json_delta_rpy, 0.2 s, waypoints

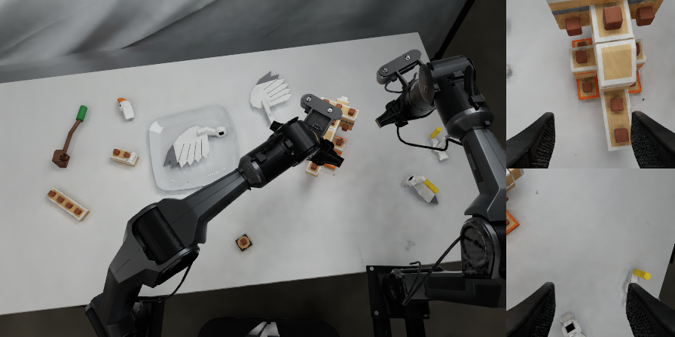R 348 -354 208, 32 -18 -93, 28 -92 27, 51. L 321 -143 160, 40 -26 -88, -63 -77 -6, 52. Camera -20 -13 840, 40 1 -92, -11 -99 -6

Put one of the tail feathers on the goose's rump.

{"right": {"position": {"x": -5.9, "y": -1.0, "z": -1.0}, "rotation": {"roll": 2.2, "pitch": 0.1, "yaw": -3.0}, "grip": 0.52}, "left": {"position": {"x": 1.8, "y": -8.0, "z": -1.9}, "rotation": {"roll": -0.9, "pitch": 0.4, "yaw": 2.4}}}
